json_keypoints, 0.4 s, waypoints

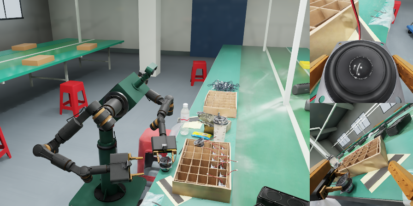R 433 -563 144, 95 29 7, 27 -74 -61, 72. L 517 -362 66, 28 -82 -50, -95 -32 0, 72. Base. Camera 775 -1674 897, -22 91 -34, 97 24 0
{"right": {"points": [318.7, -598.1, 135.4, 420.6, -528.7, 171.9, 445.7, -597.1, 115.6]}, "left": {"points": [483.1, -263.3, 125.8, 473.1, -376.7, 66.1, 560.2, -347.2, 66.2]}, "base": [0.0, 0.0, 0.000]}

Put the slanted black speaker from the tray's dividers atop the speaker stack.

{"right": {"points": [318.7, -597.9, 135.3, 420.7, -528.7, 171.9, 445.7, -597.1, 115.6]}, "left": {"points": [472.0, -226.3, 164.3, 462.4, -339.9, 105.1, 549.4, -310.1, 105.2]}, "base": [-0.1, 0.1, 0.000]}
